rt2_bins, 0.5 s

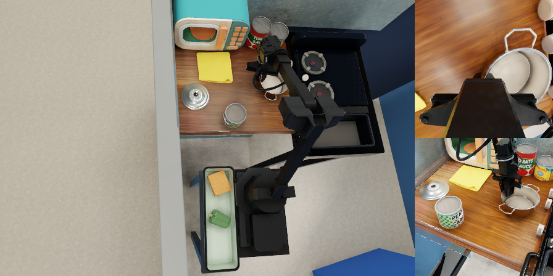R 371 -24 91, -8 -20 -98, -33 -92 22, 7. Camera -1 251 770, 23 -13 -96, -3 -99 13

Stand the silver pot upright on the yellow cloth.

0 118 167 130 128 130 194 255
